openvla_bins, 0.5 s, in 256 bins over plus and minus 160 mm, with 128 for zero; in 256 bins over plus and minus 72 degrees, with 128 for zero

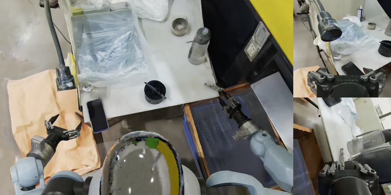R 359 -10 1251, -42 -71 57, 18 -68 -71, 41. L -317 85 1089, 25 -54 80, 95 28 -10, 104. Camera 1215, -1 -34 -94

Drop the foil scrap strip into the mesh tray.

141 129 138 132 131 126 103 128 128 128 128 128 128 255
